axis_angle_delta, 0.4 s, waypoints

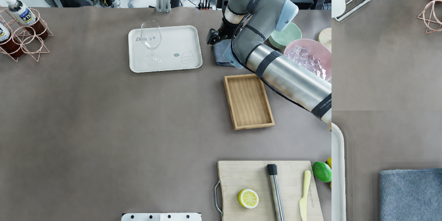R 743 -252 52, 0 -1 -100, 7 -100 1, 87. L 539 793 231, -4 -5 -100, 22 -97 4, 87. Camera 199 -6 791, 34 -1 -94, -1 -100 1

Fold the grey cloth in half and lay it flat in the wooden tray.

right position: 0.2 0.5 -0.8; rotation: 0.00 0.00 1.00 0.5; gripper: 4.8
